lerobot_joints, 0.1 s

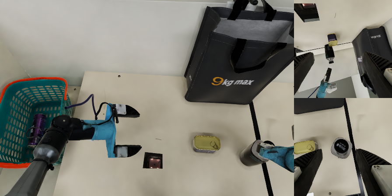R joints -10 56 -57 1 64 -2, 248 -327 355, 50 -8 -86, -16 -99 0, 66. L joints 0 84 -50 -65 63 -55, 298 100 308, 25 -80 -55, 96 14 24, 91. Camera 46 59 974, 50 2 -87, 6 -100 2
{"right_j1.pos": -10.5, "right_j2.pos": 56.2, "right_j3.pos": -57.4, "right_j4.pos": 1.5, "right_j5.pos": 64.4, "right_j6.pos": -1.7, "right_grip.pos": 72, "left_j1.pos": 0.0, "left_j2.pos": 84.0, "left_j3.pos": -50.0, "left_j4.pos": -65.2, "left_j5.pos": 62.6, "left_j6.pos": -55.1, "left_grip.pos": 99}

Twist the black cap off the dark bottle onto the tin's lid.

{"right_j1.pos": -10.6, "right_j2.pos": 57.0, "right_j3.pos": -57.5, "right_j4.pos": 1.8, "right_j5.pos": 64.3, "right_j6.pos": -1.9, "right_grip.pos": 72, "left_j1.pos": 0.0, "left_j2.pos": 84.0, "left_j3.pos": -50.0, "left_j4.pos": -65.2, "left_j5.pos": 62.6, "left_j6.pos": -55.1, "left_grip.pos": 100}
